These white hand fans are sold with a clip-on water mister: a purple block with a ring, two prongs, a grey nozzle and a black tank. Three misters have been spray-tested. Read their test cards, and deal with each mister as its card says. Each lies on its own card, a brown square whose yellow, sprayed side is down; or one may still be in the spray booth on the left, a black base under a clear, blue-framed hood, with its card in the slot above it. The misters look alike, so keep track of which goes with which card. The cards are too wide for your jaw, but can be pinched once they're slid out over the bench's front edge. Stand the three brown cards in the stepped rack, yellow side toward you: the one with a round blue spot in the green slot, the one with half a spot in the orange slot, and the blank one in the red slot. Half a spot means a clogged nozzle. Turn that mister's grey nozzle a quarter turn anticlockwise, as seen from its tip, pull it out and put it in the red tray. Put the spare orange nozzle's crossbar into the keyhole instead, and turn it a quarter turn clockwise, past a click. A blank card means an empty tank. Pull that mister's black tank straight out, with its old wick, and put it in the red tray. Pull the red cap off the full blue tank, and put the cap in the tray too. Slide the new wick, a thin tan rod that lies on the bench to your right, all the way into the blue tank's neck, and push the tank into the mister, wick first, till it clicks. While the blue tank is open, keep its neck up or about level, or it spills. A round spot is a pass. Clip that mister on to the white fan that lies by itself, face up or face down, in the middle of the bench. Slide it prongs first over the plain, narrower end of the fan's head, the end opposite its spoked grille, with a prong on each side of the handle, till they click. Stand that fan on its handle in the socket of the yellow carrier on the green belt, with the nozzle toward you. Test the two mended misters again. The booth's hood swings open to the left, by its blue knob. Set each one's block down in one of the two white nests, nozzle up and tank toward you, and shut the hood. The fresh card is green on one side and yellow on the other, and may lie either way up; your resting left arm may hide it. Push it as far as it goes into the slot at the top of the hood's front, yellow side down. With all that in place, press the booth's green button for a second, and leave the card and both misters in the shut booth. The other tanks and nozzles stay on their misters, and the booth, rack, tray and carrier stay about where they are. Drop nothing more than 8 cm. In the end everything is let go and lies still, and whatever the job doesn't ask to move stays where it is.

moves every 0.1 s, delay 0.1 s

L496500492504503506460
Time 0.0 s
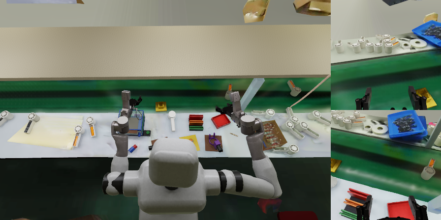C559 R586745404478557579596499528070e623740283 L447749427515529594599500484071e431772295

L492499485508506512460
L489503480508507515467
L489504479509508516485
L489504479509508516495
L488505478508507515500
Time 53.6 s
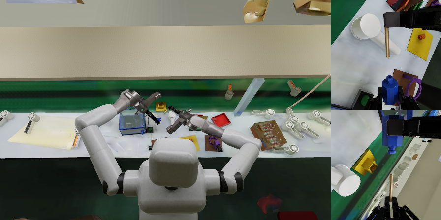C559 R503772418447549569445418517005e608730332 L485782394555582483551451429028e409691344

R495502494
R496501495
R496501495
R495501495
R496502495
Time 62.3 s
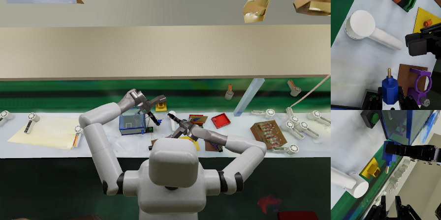C559 R506771403448549570444419516018e614729325 L485786393543589482541464416028e414689346

R521492507 L500505498503506504490e502503502
R526490508 L501507498504509504490
R535488513 L503507496504511505490
R522491509 L500505497502506504490
R522492508 L500505498503506504490
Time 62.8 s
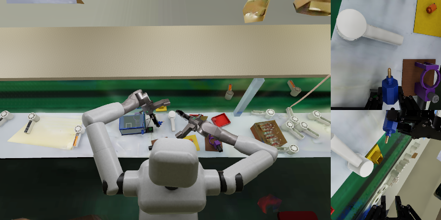C559 R519767407448549570444419516018e622723318 L485788392533593483531472409028e417688348

R527490508 L499507498505509505490
R536488513 L501508496505511506490
R523492509 L500505498503507504490e502504502
R522492509 L500505498503507504490e501505502
R526490508 L501507497503508504490
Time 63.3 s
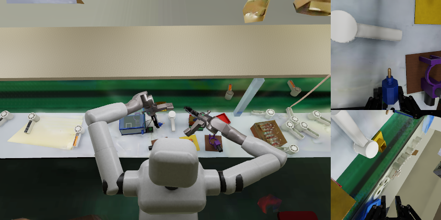C559 R532763410448549570444419516018e627718312 L485791392523596486520481404028e420687349

R536488513 L502508496504510505490
R523492509 L500505497503507503490
R509496504 L500506497504509505490
R499498500 L499510498506513508490
R498499500 L501512495507516509490e511502504
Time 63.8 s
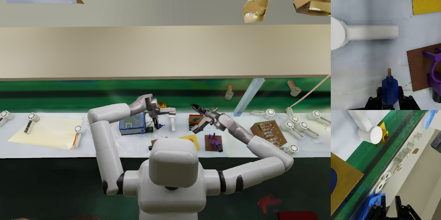C559 R542760413449549570444419516018e629714307 L485794391514599491506490401028e423687350

R498499499 L500511496507516509490e509503504
R498499499 L503516495505513506490
L503518496504509505490
L499516495502506504490
L500513497500503502490
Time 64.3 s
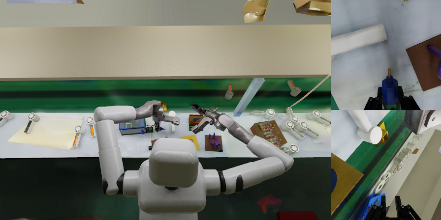C559 R542760413448549570444419516018e629714307 L485801390500600500484500401028e429688351

L499512499e497514502
L499511500e495515501
L501509499
L500508500
L500507501
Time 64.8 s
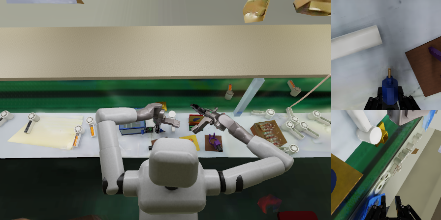C559 R541759413448549570444419515018e629714307 L485806389499600500483500401028e429693352

L500506500
L500504500
L499504500
L499504501
L499503501e497506500
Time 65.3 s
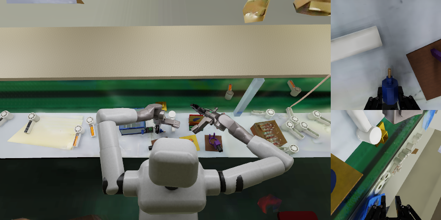C559 R541759413448549570444418515018e629714307 L485807389499600500483500401028e429694352

L499502501e496505500
hold
hold
hold
L500501500500500500516
L500501500500500500516
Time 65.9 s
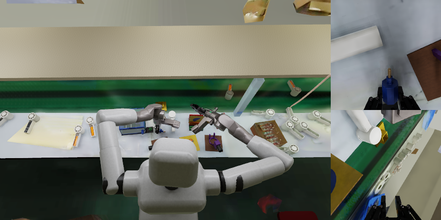C559 R541759413448549570444418515018e629714307 L485808390499600500483500401028e428696352

L500501500500500500513
hold
hold
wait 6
L500481500
L500462499
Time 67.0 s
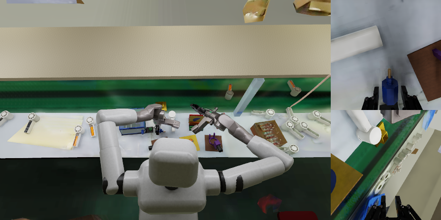C559 R541759413448549570444418515018e629714307 L485807389499600500483500401042e427695352

L499460501503496497494
L498470499505492495494
L495483495506488494500
L496490493507486492500
L495495490507485491500
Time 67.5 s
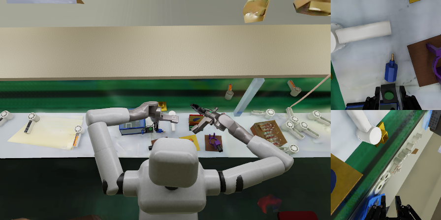C559 R541759413448549570444418515018e629714307 L483793390507599510500510401037e415692347

L495495490507485491500
L496495490506486491500
L496495490506486491500
L496496490507485491500
L496497490507485491500e479515480
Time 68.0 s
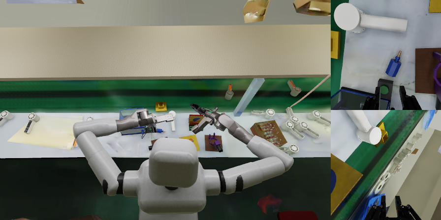C559 R541759413448549570444418515018e629714307 L480790388516595526527521406037e400703339

L496497489506485491500e483507482
L493496492507486492500
L494498491507486492500
L495499491507485492500
L496499491507485491500
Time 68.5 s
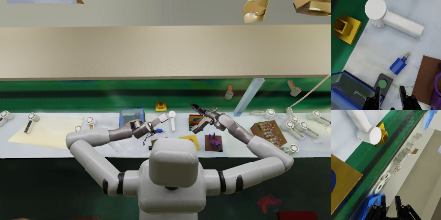C559 R541759413448549570444418515018e629714307 L477788385520587545556527422037e391710329

L495500490506485491500
L495501490506485492500
L496501491507486492500
L496502490506486491500
L495503490506485491500
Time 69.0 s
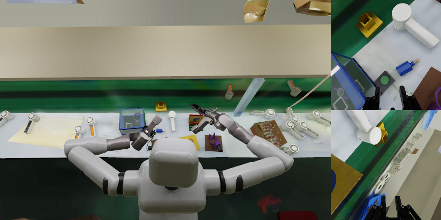C559 R541759413448549570444418515018e629714307 L474786384518576562579526445037e388717323

L495503490506485492500
L496503490506486492500
L497503490506486492500
L497504490506486492500
L498503490506486491500
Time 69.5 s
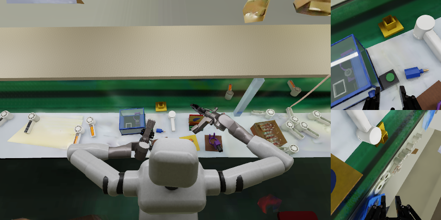C559 R541759413448549570444418515018e629714307 L470786382509564577595518474037e389727319

L497503490506486491500
L496504491506486492500
L491508489505482491500e531585409
L483513485504482491500e526557423
L477519480502484493500e515528442
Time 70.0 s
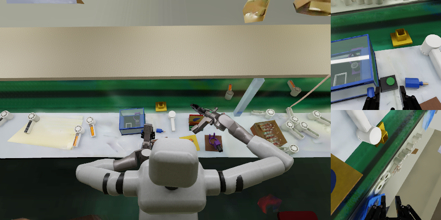C559 R541759413448549570444418515018e629714307 L469784380499551586600506497037e394749301

L485517483500491496500
L491510493499497498500
L491508498e499500482
L491506499e501501479
L492507497
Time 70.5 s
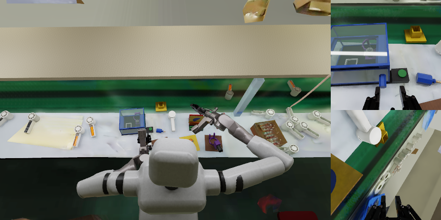C559 R541759413448549570444418515018e629714307 L462789375492550586600500509037e397755285

L493505499
L493505500
L494505500e502501484
L495504500e505504481
L497503498
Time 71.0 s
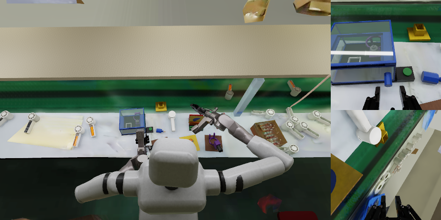C559 R541759413448549570444418515018e629714307 L459791375492550586600500509037e396755280

hold
hold
hold
L500505507
L500509512
L498509513
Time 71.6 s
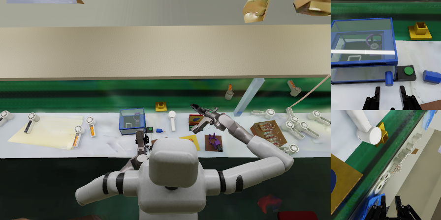C559 R541759413448549570444418515018e629714307 L459793376492551586600500509037e398756278

L499507511e511509495
L499506509e512509492
L498507506
L498505506
L499504507
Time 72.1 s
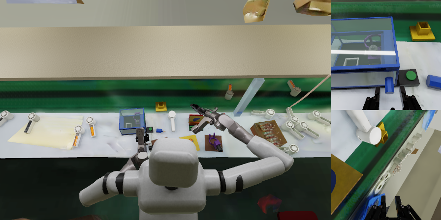C559 R541759413448549570444418515018e629714307 L458797381492551586600500509037e401759277

L499504507e508505497
L499503506e508506496
L498503502500499500475
L499501501500499500475
L500501500500500500484
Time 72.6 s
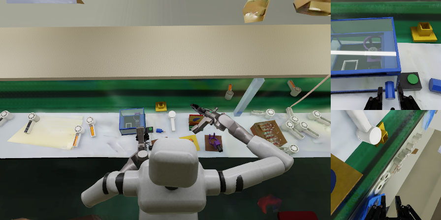C559 R541759413448549570444418515018e629714307 L458798384492550586600500509022e403760276

L500501500500500500495
L500501500500500500495
L500501500500500500495
L500501500500500500505
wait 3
L497489500501500492500
L493478499502500484500
L488470499503500481500
L486468500504500481500
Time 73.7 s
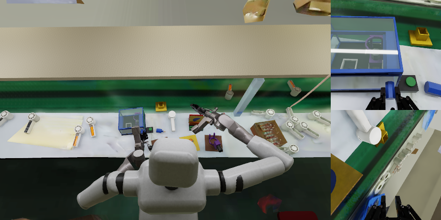C559 R541759413448549570444418515018e629714307 L457794383500551586598484509017e399756273

L483469500504499482500
L481470499504499482500
L479471499504499482500
L477473499504499482500e480460481
L475476499504499483500e485460479
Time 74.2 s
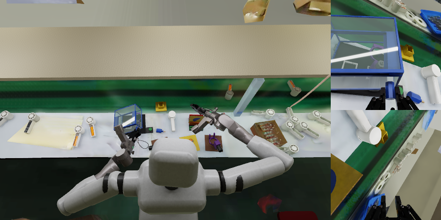C559 R541759413448549570444418515018e629714307 L450781382518545588586449508018e386739265

L474478498504499483500
L472480498503499483500
L471482498503499483500
L470485498503499482500
L468487498503498482500
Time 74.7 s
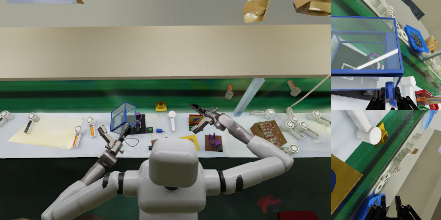C559 R541759413448549570444418515018e629714307 L438771381532533589563422506017e383725254

L467489497503498482500
L467492497503498482500e515507482
L467495498503498482500e512509488
L467497498503498481500
L468500498502498483500
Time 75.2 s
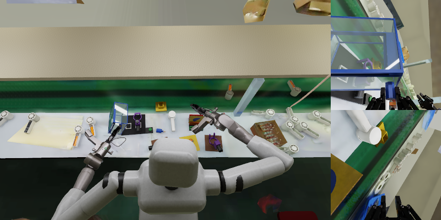C559 R541759413448549570444418515018e629714307 L425767380541515590531405502018e389727244

L472502498501498487500
L477503499501499490500
L486503500500499494500
L489503500500499495500e504508500
L491504499500500494500e505510500
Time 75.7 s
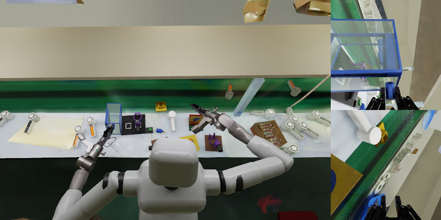C559 R541759413448549570444418515018e629714307 L414766379542505591511401500017e390729244

L491504499500499494500
L493504499500500495500
L493504499500500495500
L493504499500500495500
L494504499500500495500e505510501
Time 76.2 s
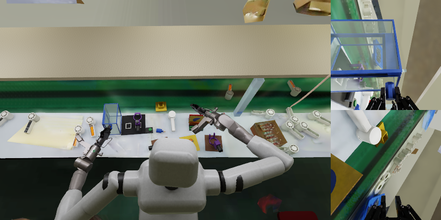C559 R541759413448549570444418515018e629714307 L409767379542499591500400499017e391732245

L497503500e507510499
L500502500
L501502500
L502502500499500500518
L502502500499500500518
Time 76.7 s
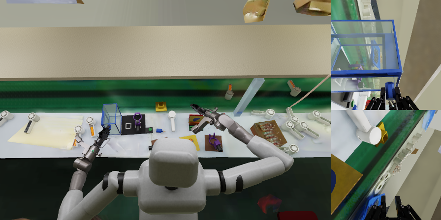C559 R541759413448549570444418515018e629714307 L408768379541499591498400500022e393735245

L502500500500501500512
L502499500
hold
L502499501
L502499501
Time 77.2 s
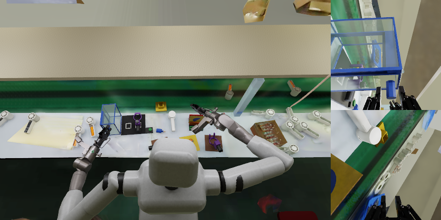C559 R541759413448549570444418515018e629714307 L408768379542499591498400500034e393734244

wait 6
L503496485
L505493471
L503495475
L507502489498499508514e512498486
L513506498498499515514e510501491
L515505504499500517509
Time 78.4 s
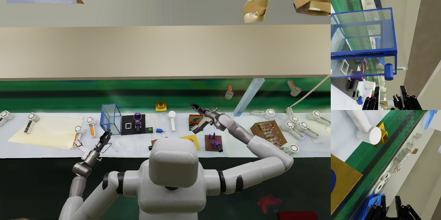C559 R541759413448549570444418515018e629714307 L411768371542504591506400501042e397732238

L517508507498500518500
L518509508498500518500
L520509507498501517500
L519509507498501517500
L519508508498501517500e501506503
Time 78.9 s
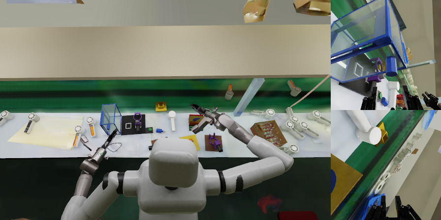C559 R541759413448549570444418515018e629714307 L419773374537520590539408504048e397732237

L520508508498500517500e501508505
L519506509499500517500
L521507508499501517500
L521508508499501517500
L521508508498501517500
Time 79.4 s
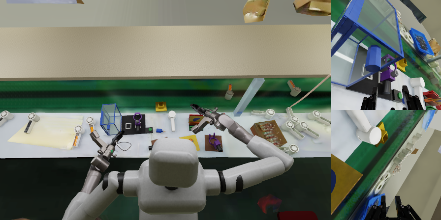C559 R541759413448549570444418515018e629714307 L428779378528535590568427507048e395735242

L521508508498501517500
L522507509498501517500
L522508509498501517500e498520523
L522507510499501517500e503523523
L522508509499501516500
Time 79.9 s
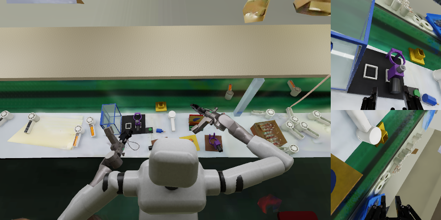C559 R541759413448549570444418515018e629714307 L436785381513545588589455510048e393741252

L522508509498501516500
L521510509498501516500
L520509510498501516500
L518509508498500514500
L515505507499500509500
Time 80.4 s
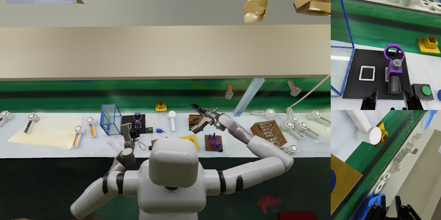C559 R541759413448549570444418515018e629714307 L445790385498550587599486510048e398753264

L510505506499501505500
L505505507500500504500
L502505507500500503500
L503505506499500503500
L502504506500500503500
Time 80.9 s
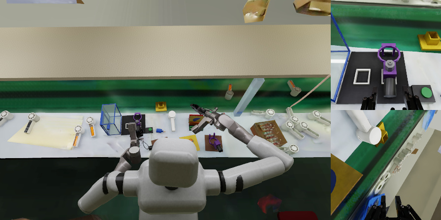C559 R541759413448549570444418515018e629714307 L448793388494550586599496509048e402759270

L504504506500500502500
L503505505499500502500
L502502503
hold
hold
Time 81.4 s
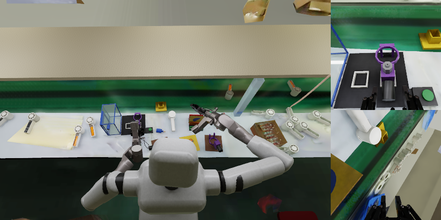C559 R541759413448549570444418515018e629714307 L449794390492551586600500509048e404761272

hold
L498505508
L496510514500501499500
L495509514
L495506512
L497505511
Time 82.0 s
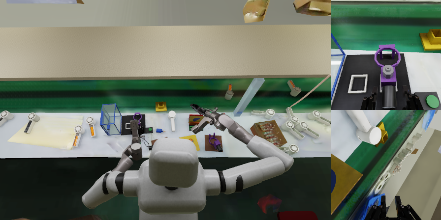C559 R541759413448549570444418515018e629714307 L448798395493551586600500508048e405762275

L498505509
L499503505
L500503505
L501503506
L500504506
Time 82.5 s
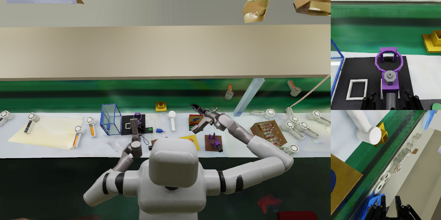C559 R541759413448549570444418515018e629714307 L448799398493551586600500508048e406762277

L500504506
L499503505
L500501502500501500460
L500500501500501500460
L499500500500500500466
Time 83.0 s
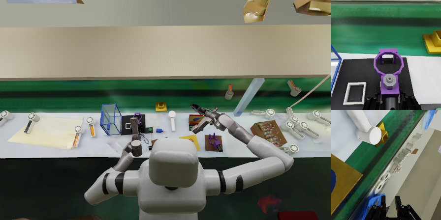C559 R541759413448549570444418515018e629714307 L448801400494551586600499508033e407763279

L500500500500500500471
L500500500500500500471
L500500500500500500471
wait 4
R492500494495499506514 L502486500501501501490
R484501488490497511514 L503472500502502501490
